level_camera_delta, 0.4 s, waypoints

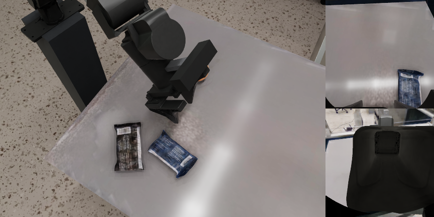R 42 481 248, 60 70 -39, -55 2 -83, 56. Camera 556, 1 89 46, 100 -1 0

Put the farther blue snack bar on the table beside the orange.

R475518441511512515518
